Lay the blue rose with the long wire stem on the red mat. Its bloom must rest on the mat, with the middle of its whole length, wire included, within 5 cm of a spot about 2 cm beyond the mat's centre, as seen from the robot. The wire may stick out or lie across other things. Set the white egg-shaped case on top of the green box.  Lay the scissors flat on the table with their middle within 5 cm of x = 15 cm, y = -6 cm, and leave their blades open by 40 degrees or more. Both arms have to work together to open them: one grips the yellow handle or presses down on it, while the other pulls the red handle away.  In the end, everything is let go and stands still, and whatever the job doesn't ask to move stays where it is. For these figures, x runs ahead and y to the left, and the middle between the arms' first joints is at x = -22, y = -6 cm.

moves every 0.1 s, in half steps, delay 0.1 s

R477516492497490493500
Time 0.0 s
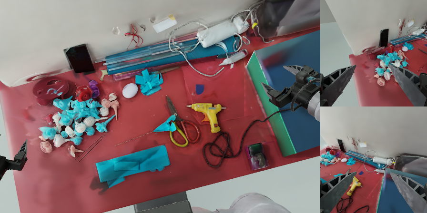C575 R585741338453560565581501558082e626703219 L393768294513558580598502483083e417727172

R456532486497482485500
R421550475492468476495
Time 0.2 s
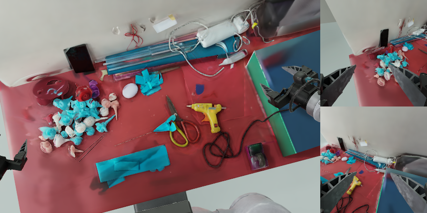C575 R583742337453562563579499561082e626702220 L393768294513558580598502483083e417727172

R404562468491460470495
R389572463488454467492
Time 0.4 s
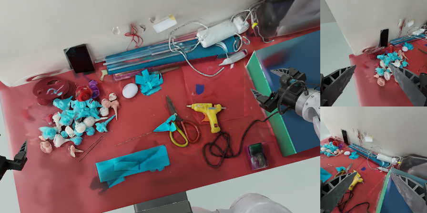C575 R576748334452568556571493570079e628700224 L393768294513558580598502483083e417727172

R385578461488454467495
R381578460488452465493
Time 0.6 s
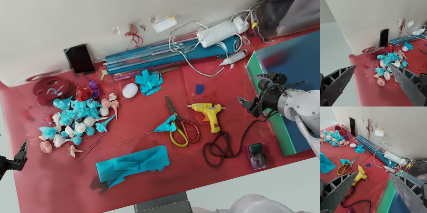C575 R566755331453575546559488580075e629698232 L393768294513558580598502483083e417727172

R382578458488452465495
R379576460488450465492
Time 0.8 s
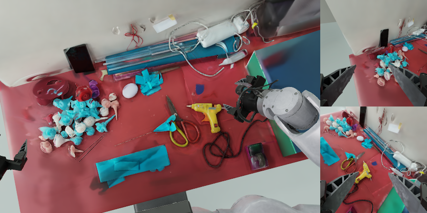C575 R555763328457583536544485588071e629697243 L393768294513558580598502483083e417727172

R380576458488450465495
R379578460488448465493
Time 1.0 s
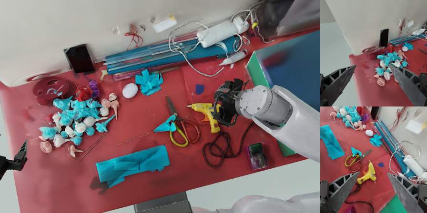C575 R544770324463589526528484595066e626696258 L393768294513558580598502483083e417727172

R382580458488448465495
R384582458488450465492
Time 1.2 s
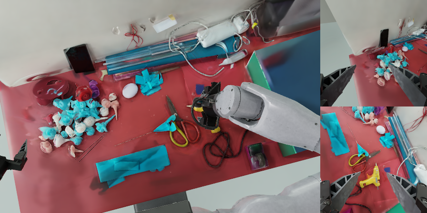C575 R534778320471594517510485598062e619696275 L393768294513558580598502483083e417727172

R386584459488450463495
R399578463490454468494
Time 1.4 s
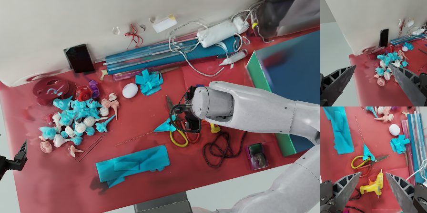C575 R523786317481598509492489599057e606697290 L393768294513558580598502483083e417727172

R408570467491458472500e332492593
R433552478494470479500e363482560
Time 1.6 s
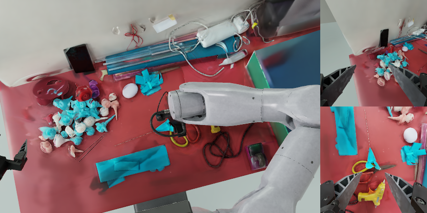C575 R514794313491600503477495597054e591698301 L393768294513558580598502483083e417727172

R449534489499478484500
R474516495499488492500
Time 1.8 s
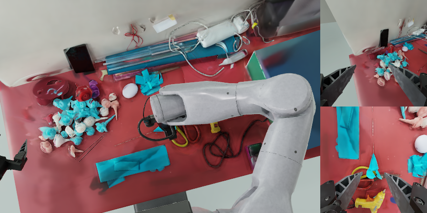C575 R508799311498600500468499595053e579697307 L393768294513558580598502483083e417727172

R491506496
hold
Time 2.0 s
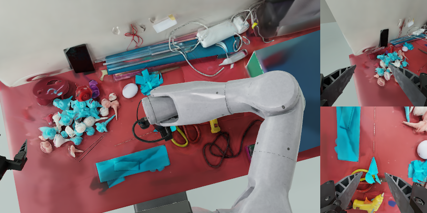C575 R506800311500600500465500593053e574697308 L393768294513558580598502483083e417727172

hold
hold
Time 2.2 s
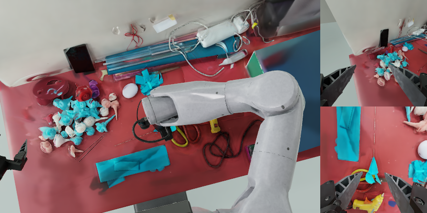C575 R506800311500600500464500593053e574697308 L393768294513558580598502483083e417727172

R502526500
R504552501
R507568495
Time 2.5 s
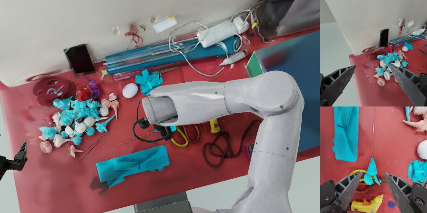C575 R506803312500600501464499593053e573698308 L393768294513558580598502483083e417727172

R505570493
R503552492e475514504
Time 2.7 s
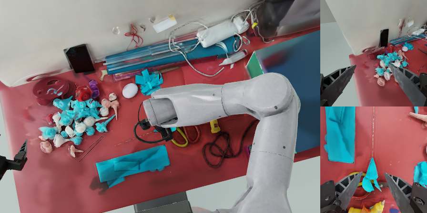C575 R507809312500600501464499593053e572702308 L393768294513558580598502483083e417727172

R501536492e475500504
R500514502502498500460
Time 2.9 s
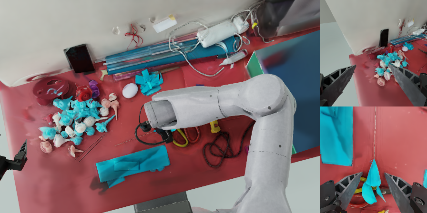C575 R507815310500600500464500593053e570704308 L393768294513558580598502483083e417727172

R500504502500500500460
R500500500500500500471
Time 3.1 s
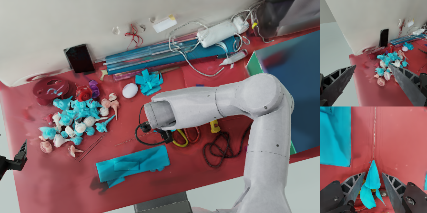C575 R507816311500600500464500593030e569703309 L393768294513558580598502483083e417727172

R500500500500500500490
R500500498500500500491
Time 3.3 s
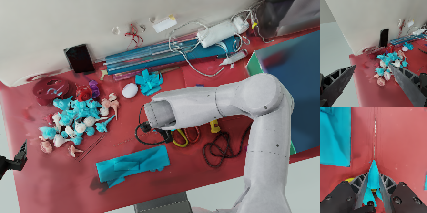C575 R507816311500600500464500593019e569703309 L393768294513558580598502483083e417727172

R500500498500500500491
R500500498500500500492
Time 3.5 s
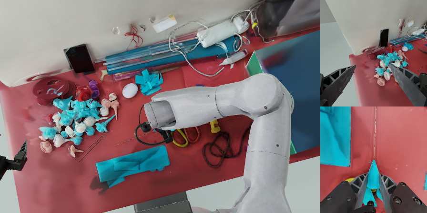C575 R507816311500600500464500593019e569703309 L393768294513558580598502483083e417727172

hold
hold
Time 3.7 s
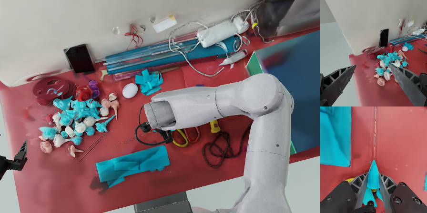C575 R507816311500600500464500593019e569703309 L393768294513558580598502483083e417727172

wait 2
R507474505
R514448511500504500490
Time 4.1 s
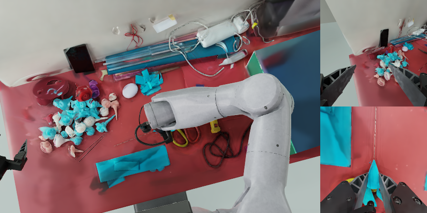C575 R507815310500600500464500593019e569702309 L393768294513558580598502483083e417727172

R539424532502508500490
R559414545502508500490e553414487
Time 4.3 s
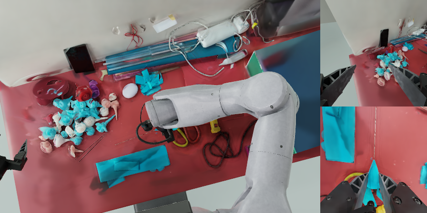C575 R509809311500600499465501594019e572698308 L393768294513558580598502483083e417727172

R589440569502510500490e563422479
R606466585504512501490
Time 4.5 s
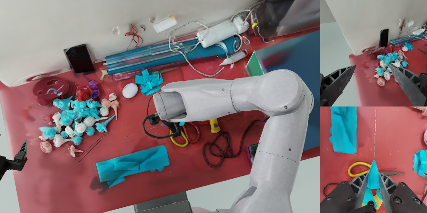C575 R516802315500600499467501595019e578691307 L393768294513558580598502483083e417727172

R622488587502514498490
R621494585502514500490
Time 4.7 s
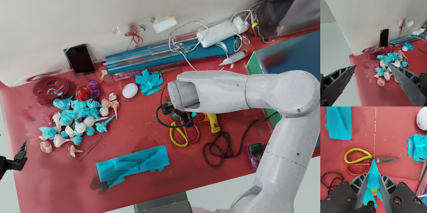C575 R527800323500600499471501596019e584687304 L393768294513558580598502483083e417727172

R621498585502514500490
R621500583502512500490
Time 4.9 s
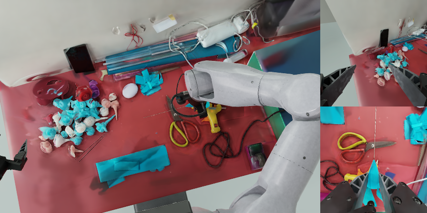C575 R538800331500600500474500597019e590685302 L393768294513558580598502483083e417727172

R621500583502512498490
R623500584500514498490
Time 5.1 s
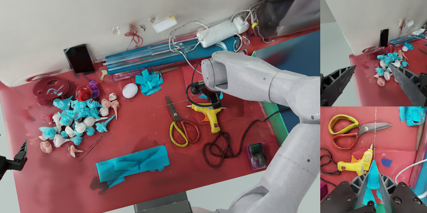C575 R550800339499600500477500597019e593685300 L393768294513558580598502483083e417727172

R607526572500510498490
R594552562502508498490
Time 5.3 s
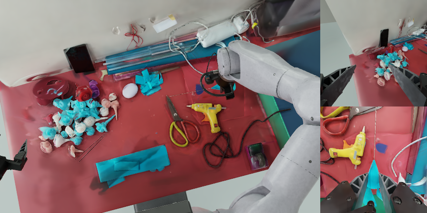C575 R561800347499600500481500598019e595686299 L393768294513558580598502483083e417727172

R561570532
R536570517
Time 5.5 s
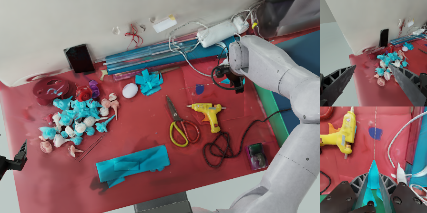C575 R569806353500600501484499599019e594690300 L393768294513558580598502483083e417727172

R511554504
R504536501
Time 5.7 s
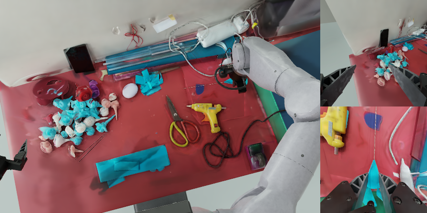C575 R572812354500600501484499599019e592694301 L393768294513558580598502483083e417727172

R498516502498500500524
R498506502498500500524
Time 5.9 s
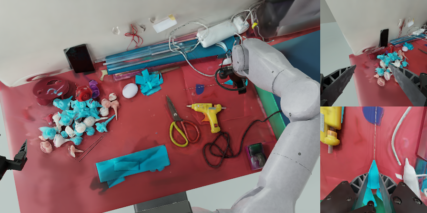C575 R573815354500600500484500599022e591696302 L393768294513558580598502483083e417727172

R498500502500498500517
hold
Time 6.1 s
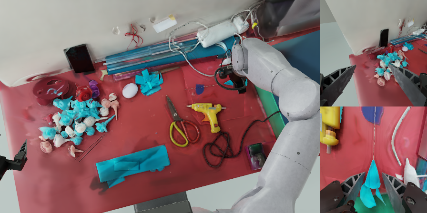C575 R573815355501600500484500599040e591697302 L393768294513558580598502483083e417727172

hold
hold
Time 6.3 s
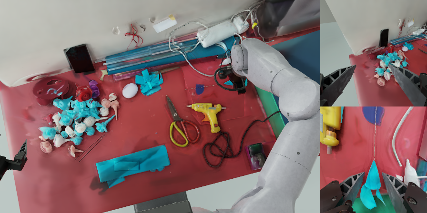C575 R572815354500600500484500599042e591697302 L393768294513558580598502483083e417727172

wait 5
R494472499
R490444498
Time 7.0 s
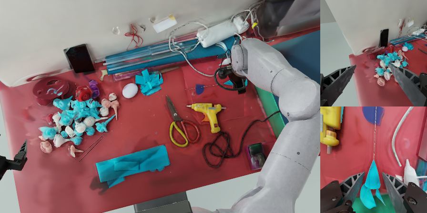C575 R572814354501600500483500599042e591696302 L393768294513558580598502483083e417727172

R468426496504518503500
R450426493505534505500
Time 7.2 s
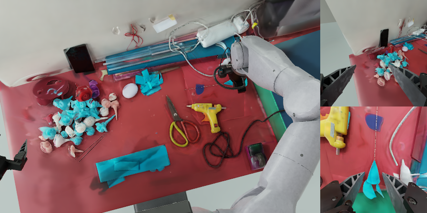C575 R571808354501600500486500599042e593692301 L393768294513558580598502483083e417727172

R425436486507546507506
R415448486507556505506
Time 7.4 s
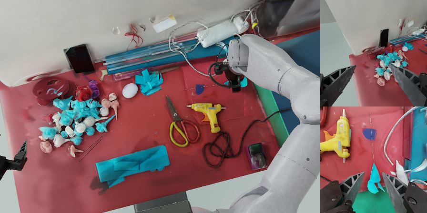C575 R565802353500600502501498600043e595689299 L393768294513558580598502483083e417727172

R406462481505556507506
R404472482507556507500
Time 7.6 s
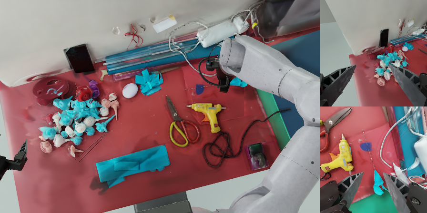C575 R557797352499600505522495597048e597688298 L393768294513558580598502483083e417727172

R406486481505556507505
R408496479503556507500
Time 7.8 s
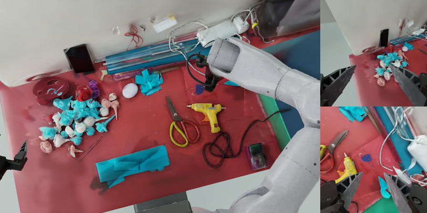C575 R547794351498600509543493590050e597690298 L393768294513558580598502483083e417727172

R408506479503556507506e468530521
R400508480503558505500
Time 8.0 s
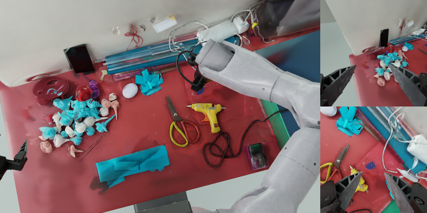C575 R539793350497599511560493580053e596694299 L393768294513558580598502483083e417727172

R390508480506562503505
R384508477506566503500e416504539
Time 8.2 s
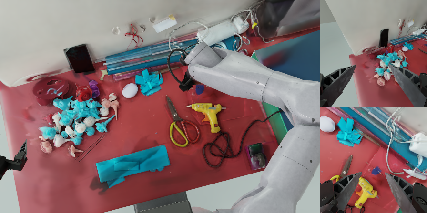C575 R531793350497599514574492567057e591696301 L393768294513558580598502483083e417727172

R383508474504564503505e406504538
R390506480506556503500
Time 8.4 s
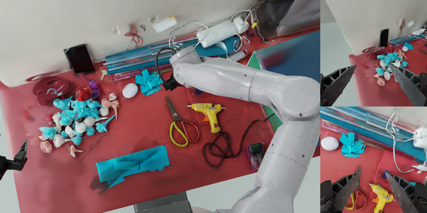C575 R520794348500599516589493546059e584696305 L393768294513558580598502483083e417727172

R395508485507554505506
R397512483505554505500
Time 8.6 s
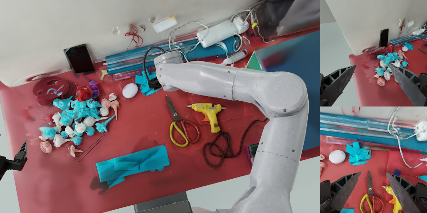C575 R510794347502598519597493525063e575698308 L393768294513558580598502483083e417727172

R395518483503554505500
R393520482505554505500
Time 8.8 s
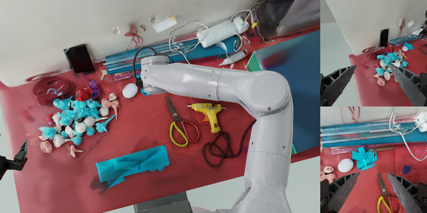C575 R501795347505598521600494504066e566701309 L393768294513558580598502483083e417727172

R396526481505554505500e400562490
R398528479503554507500e400566480
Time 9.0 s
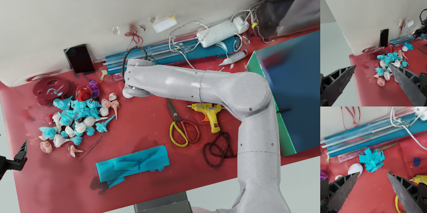C575 R492797347508597523598496483066e556705309 L393768294513558580598502483083e417727172

R415530476501544506500
R433524480501532504500
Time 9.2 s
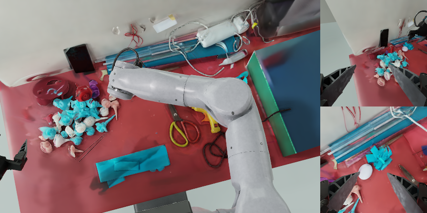C575 R483799346510597523593499464066e548711307 L393768294513558580598502483083e417727172

R462512487500516502500
R483506491
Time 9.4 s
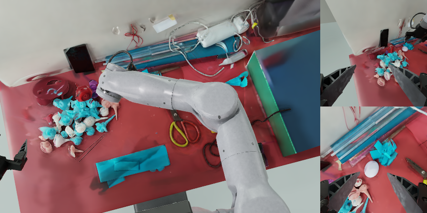C575 R478801344511597522590500456066e541713305 L393768294513558580598502483083e417727172

R497502495
R497502495
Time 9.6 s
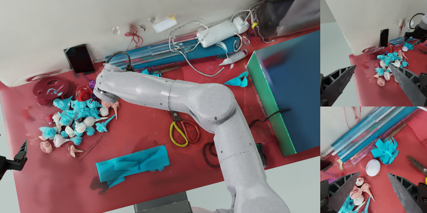C575 R477801344511597522589500455066e540714305 L393768294513558580598502483083e417727172

R497502495
R499502496
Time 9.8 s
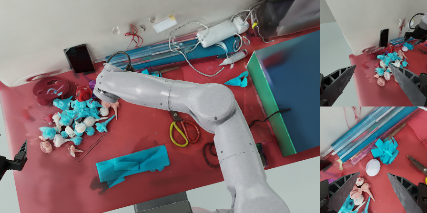C575 R477801344511597522589500455066e540714305 L393768294513558580598502483083e417727172

hold
hold
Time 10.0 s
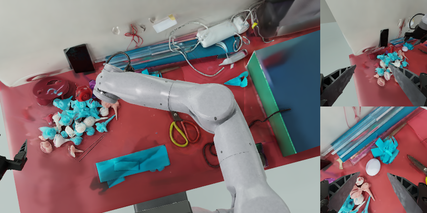C575 R477801344511597522589500455066e540714305 L393768294513558580598502483083e417727172

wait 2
R501524506
R502548513
R506562511
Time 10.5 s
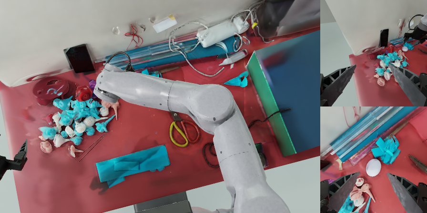C575 R477804345511597522589500455066e539715304 L393768294513558580598502483083e417727172

R504562509
R505546507e489538482
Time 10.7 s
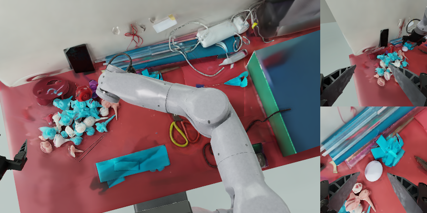C575 R477810346511597522589500454066e537719303 L393768294513558580598502483083e417727172

R501530504e493530484
R499516496498500502474
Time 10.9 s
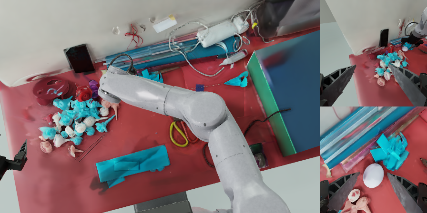C575 R478814347511597522589500455066e536722301 L393768294513558580598502483083e417727172

R498506498500498502474
R498500502500498500485
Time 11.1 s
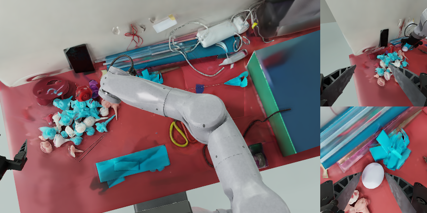C575 R478815347511597521589500455053e536723300 L393768294513558580598502483083e417727172

R501500504500500500491
R502500502502500500491
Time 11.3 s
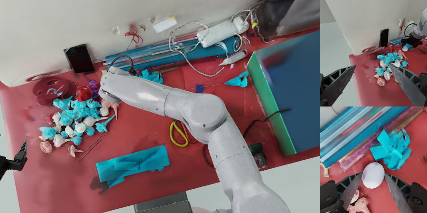C575 R478815347511597521589500455050e536723300 L393768294513558580598502483083e417727172

R500500500502500500491
hold
